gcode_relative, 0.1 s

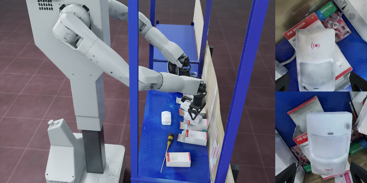R 677 -16 97, -1 -1 -100, 48 88 -2, 80. L 643 267 91, 26 -21 -94, -61 -79 1, 89. Base. Head 0 64. Camera 482 -1563 1314, -9 82 -56, 99 11 0

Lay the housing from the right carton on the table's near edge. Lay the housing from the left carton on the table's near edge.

T1 G91 G1 X-0.2 Y0.6 Z-2.4 A0.0 B0.0 C0.0 S79.5
T2 G91 G1 X3.0 Y0.0 Z-0.3 A0.0 B-0.3 C0.1 S89.2
